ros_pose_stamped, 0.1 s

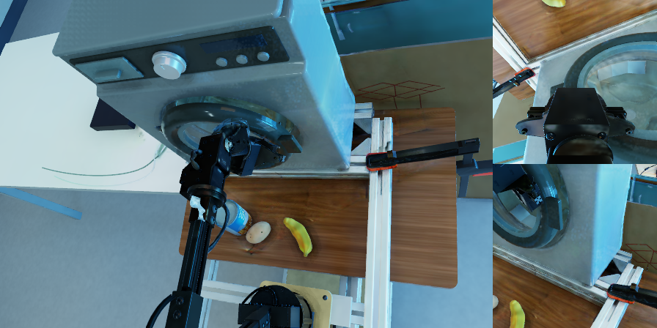R 261 22 248, 40 1 -92, 30 94 14, 23. Camera 7 -250 812, 33 45 -83, 18 -90 -41
pose: {position: {x: 0.2612, y: 0.0217, z: 0.2481}, orientation: {x: 0.164, y: 0.965, z: 0.038, w: 0.199}}
gripper: {position: 0.0231}

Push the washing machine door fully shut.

pose: {position: {x: 0.2635, y: 0.0181, z: 0.2492}, orientation: {x: 0.164, y: 0.964, z: 0.037, w: 0.207}}
gripper: {position: 0.0242}
